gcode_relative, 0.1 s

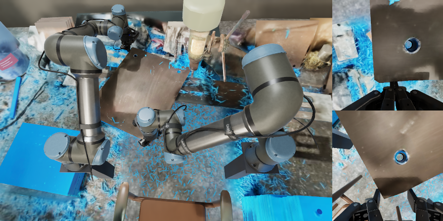R 85 84 18, 0 0 -100, 63 -78 0, 56. L 740 279 19, 0 0 -100, -91 43 0, 1. Camera -228 -15 1005, 45 2 -89, 1 -100 -2

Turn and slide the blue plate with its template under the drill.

T1 G91 G1 X-0.5 Y0.6 Z-0.2 A0.1 B0.0 C-0.5 S54.9
T2 G91 G1 X0.5 Y-3.7 Z0.1 A0.0 B-0.1 C-0.2 S0.0
